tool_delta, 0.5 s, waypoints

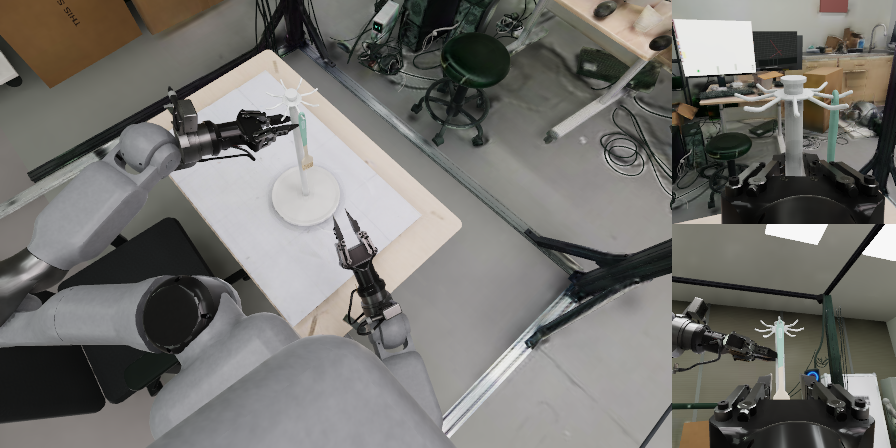R 11 731 325, -39 -50 78, 89 2 46, 30. L -93 640 511, 86 28 43, 45 0 -89, 18. Camera 997, 0 92 39, 100 0 0

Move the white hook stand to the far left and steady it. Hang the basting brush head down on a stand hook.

R500499500500500500501 L506312496511502497482
